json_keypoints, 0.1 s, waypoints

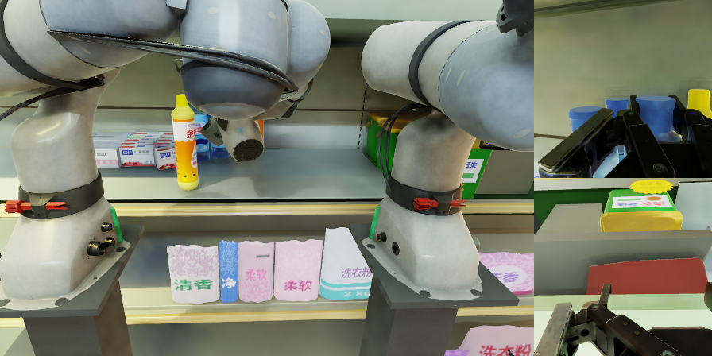R 141 -517 411, 50 -2 -86, 1 100 -1, 88. L 498 84 227, 93 25 27, 26 -97 0, 34. Camera -533 0 369, 92 -6 -38, -5 -100 2
{"right": {"points": [80.4, -515.2, 514.6, 140.0, -571.4, 411.6, 141.2, -463.4, 410.1]}, "left": {"points": [385.9, 54.6, 194.3, 504.5, 58.3, 226.5, 490.7, 110.2, 226.7]}}

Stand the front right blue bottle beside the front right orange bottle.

{"left": {"points": [345.7, 41.3, 193.8, 459.7, 62.0, 226.7, 454.5, 81.3, 226.6]}}
